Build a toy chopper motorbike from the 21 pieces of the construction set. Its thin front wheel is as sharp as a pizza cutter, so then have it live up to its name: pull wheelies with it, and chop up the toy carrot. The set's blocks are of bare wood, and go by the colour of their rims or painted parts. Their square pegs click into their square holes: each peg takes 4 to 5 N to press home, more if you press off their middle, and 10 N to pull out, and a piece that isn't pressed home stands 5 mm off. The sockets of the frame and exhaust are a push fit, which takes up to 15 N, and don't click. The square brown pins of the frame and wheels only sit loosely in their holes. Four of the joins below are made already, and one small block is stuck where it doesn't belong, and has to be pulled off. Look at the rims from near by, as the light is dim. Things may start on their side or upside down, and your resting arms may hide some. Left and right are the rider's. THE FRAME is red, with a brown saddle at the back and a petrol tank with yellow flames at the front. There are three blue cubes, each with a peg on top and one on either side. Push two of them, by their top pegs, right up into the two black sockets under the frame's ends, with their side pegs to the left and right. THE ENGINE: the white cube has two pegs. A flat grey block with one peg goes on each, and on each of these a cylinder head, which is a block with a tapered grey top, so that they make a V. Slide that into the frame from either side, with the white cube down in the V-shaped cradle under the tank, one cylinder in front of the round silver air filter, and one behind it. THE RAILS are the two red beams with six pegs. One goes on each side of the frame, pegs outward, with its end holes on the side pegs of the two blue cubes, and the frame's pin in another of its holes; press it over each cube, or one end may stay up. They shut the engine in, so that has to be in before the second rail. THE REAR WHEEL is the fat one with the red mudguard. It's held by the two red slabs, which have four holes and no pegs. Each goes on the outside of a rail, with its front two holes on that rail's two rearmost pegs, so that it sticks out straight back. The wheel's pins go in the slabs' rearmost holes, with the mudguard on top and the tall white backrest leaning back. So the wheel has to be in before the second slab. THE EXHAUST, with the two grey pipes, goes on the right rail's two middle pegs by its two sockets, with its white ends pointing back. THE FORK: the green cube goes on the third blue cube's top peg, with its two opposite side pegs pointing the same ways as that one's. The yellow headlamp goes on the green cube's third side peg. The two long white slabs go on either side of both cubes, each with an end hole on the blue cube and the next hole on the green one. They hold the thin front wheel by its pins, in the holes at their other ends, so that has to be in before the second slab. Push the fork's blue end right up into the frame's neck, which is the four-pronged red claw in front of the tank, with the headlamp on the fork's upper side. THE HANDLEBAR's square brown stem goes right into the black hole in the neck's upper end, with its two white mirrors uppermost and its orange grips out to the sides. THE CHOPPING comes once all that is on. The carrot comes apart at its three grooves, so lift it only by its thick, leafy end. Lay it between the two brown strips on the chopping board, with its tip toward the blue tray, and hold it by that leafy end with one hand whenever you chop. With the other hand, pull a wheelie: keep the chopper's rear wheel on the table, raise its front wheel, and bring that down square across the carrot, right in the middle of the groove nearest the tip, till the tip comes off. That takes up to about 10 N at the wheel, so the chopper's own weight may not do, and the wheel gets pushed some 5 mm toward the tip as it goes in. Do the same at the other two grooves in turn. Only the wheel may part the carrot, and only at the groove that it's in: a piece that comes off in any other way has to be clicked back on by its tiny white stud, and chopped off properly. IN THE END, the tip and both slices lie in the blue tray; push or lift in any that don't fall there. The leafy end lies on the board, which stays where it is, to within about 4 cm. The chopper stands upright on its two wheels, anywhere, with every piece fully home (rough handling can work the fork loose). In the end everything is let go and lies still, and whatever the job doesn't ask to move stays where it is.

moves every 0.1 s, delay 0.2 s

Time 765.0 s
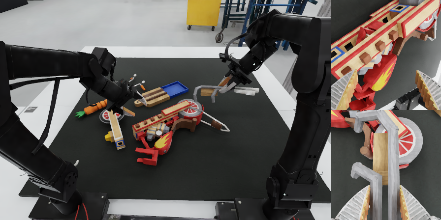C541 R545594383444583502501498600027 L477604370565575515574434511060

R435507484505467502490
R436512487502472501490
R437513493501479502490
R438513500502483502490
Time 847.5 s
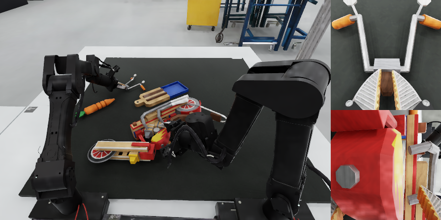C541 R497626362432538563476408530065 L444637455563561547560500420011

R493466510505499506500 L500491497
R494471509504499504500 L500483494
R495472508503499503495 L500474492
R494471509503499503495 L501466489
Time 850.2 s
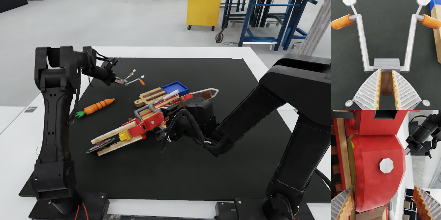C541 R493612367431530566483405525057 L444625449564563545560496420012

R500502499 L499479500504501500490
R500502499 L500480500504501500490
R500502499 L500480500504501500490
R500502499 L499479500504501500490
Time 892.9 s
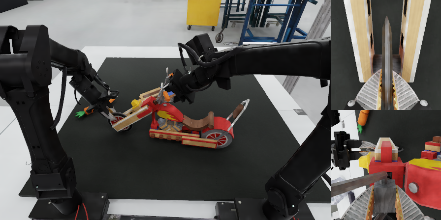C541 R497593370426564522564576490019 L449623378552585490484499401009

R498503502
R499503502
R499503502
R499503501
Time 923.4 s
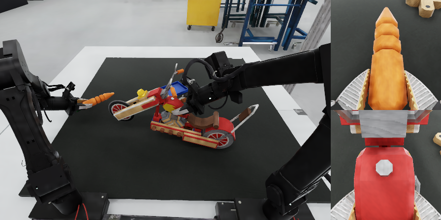C541 R508603369422559518521498598042 L413628408567547557566498425034

R494491497499496507490 L493485507503500502490
R494491497499496507490 L493485507503500502490
R494491498499496507490 L494486506503500502490
R494491498499496507490 L494486506503500502490
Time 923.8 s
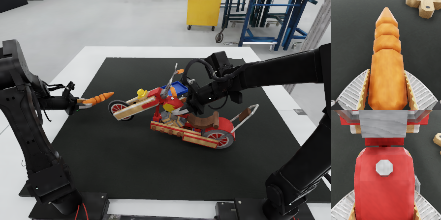C541 R508603369421559518521498598042 L413628408567547557566497425034

R494492498499496506490 L494486506503500502490
R495493498499497505490 L494486506503500502490
R496494498499497505490 L494486506503500502490
R496494499499497505490 L494486506503500502490
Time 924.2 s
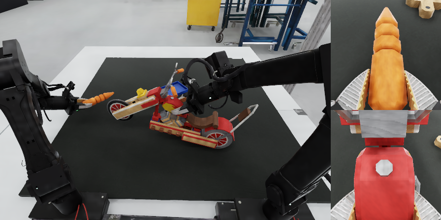C541 R508603369420558517520499598042 L413628408567547557566497425034

R496494499499497505490 L494488505503500502490
R496494498499497505490 L496491503
R495494498499497504490 L498496500
R495494498499497504490
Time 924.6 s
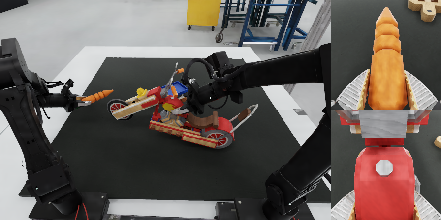C541 R508602369420558517520499598042 L412625409567547558566500425034

R495494498499497504490
R495494499499497504490
R495494498499497504490
R496494499500497504490
R496495499500498504490
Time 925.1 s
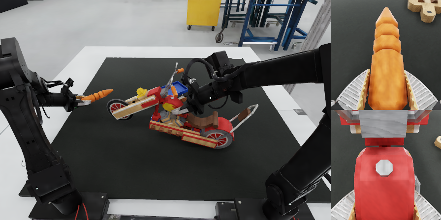C541 R508602369420557517520499598042 L412625409567547558566500424034

R496495499500498504490
R496495499500498504490
R497495499500498503490
R497496499500498503490
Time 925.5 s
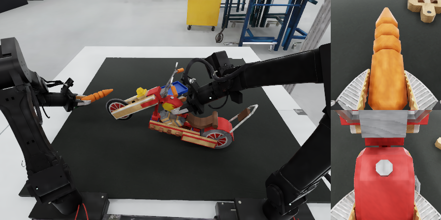C541 R508602369419557516519499598042 L412624409567547558565500424034

R497496499500498503490
R498495500500499504490
R498494501500500504490
R499494505500502504490
R500495508500505504490
R502495512500508503490
R503496516500511503490
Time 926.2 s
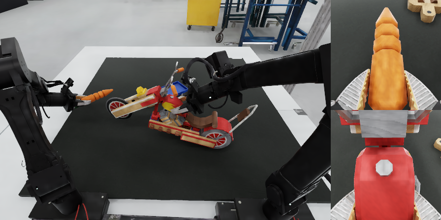C541 R507602370419556518521500598042 L412624409567547558565500424034

R506497521499514502490
R508498525499517501490
R511499527499520501490
R512499529500522500490
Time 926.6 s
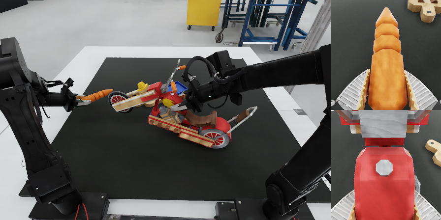C541 R508601373419554525530500596042 L412624409567547558565500424034

R515499531500523500490 L505501502
R517499532500525500490 L510501503
R519499533500526501490 L523502507500502500490
R521498533500526501490 L536505509
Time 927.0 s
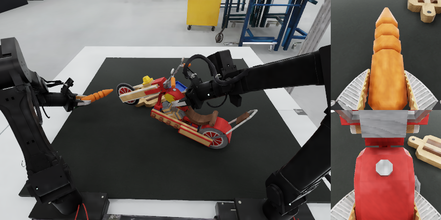C541 R510601379424554536543500590042 L412624409567547558565500424034

R522498531501526501490 L545508510499503500490
R523498530501525501490 L546510511499502500490
R519497525501521501490 L530508511
R518495524502520501490 L528507512500498501490
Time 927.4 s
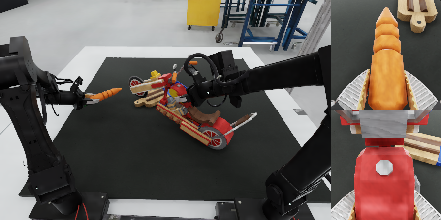C541 R515601385433555551561501579042 L426624411571546553560499420034

R518493525502521501490 L530507513501498502490
R516493523503518502490 L526506512
R517491523504519502490 L531506512501499502490
R518490524505519502490 L532506513501498502490
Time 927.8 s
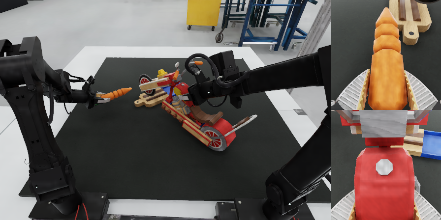C541 R519603388441557557570502571042 L437625414573546551558498419034

R516490522505517501490 L523507511
R516490521505516501490 L527508511501498501490
R516490521505516502490 L528508512501498501490
R515489520506515502490 L532510513
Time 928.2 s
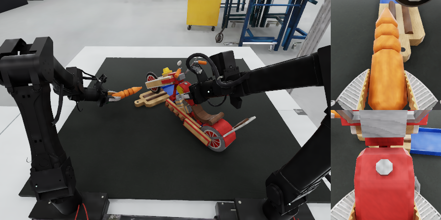C541 R521603390446557561576502565042 L446625416574545550556499417034

R513489519506514502490 L533513512500499501490
R511489518506512501490 L525515511
R510489517506511501490 L517517511499497501490
R509489516506510501490 L513518512499496501490
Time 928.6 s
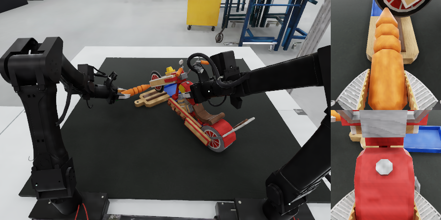C541 R523603392450558564580502560042 L458623418576544548553500415034

R509489516506510501490 L512518512499496502490
R508489515506509501490 L511516512499497502490
R507488514506508501490 L510514512500497502490
R505488514506507501490 L508514512501497501490
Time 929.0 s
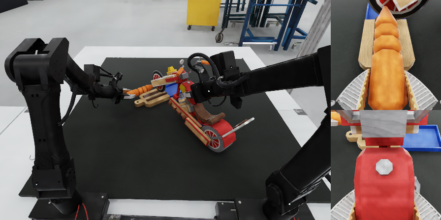C541 R524603392451558565581502558042 L462624419576545547553499415034

R504488513507506501490 L509515510
R504488513507506501490 L510515511
R503488513507505501490 L511514511
R503488512507505501490 L508514510
